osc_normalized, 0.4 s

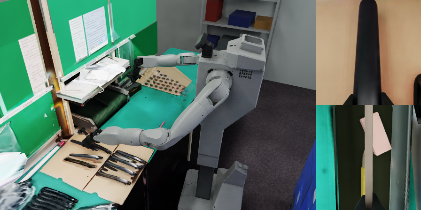R 759 -382 101, 26 14 -95, 92 -33 21, 5. L 824 408 42, 70 -16 -69, -22 -98 0, 23. Base. Camera -54 1630 1338, 23 -79 -56, -96 -28 0

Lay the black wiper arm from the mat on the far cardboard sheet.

[0.042, -0.089, -0.143, -0.005, 0.000, -0.019, 1.00, 0.013, 0.000, -0.061, 0.000, -0.011, -0.005, 1.00, 0.000, 0.000, 0.000]
